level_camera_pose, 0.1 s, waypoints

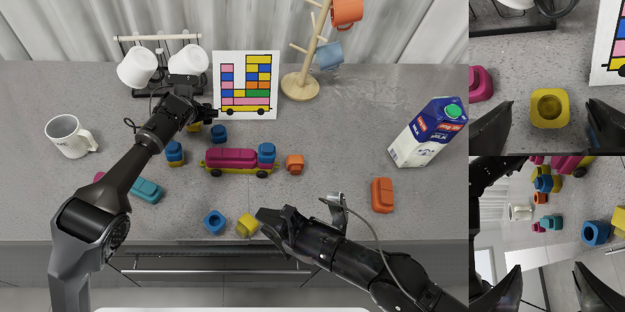R 70 513 195, -72 42 56, 38 90 -19, 47. L -110 614 539, 0 76 65, 100 1 -1, 60. Camera 697, 1 84 55, 100 -1 0
R518628299428542556538590481047 L473653385500576565600501499060

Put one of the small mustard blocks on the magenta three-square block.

R517627299428541556539591484047 L473653384500577564600500499060
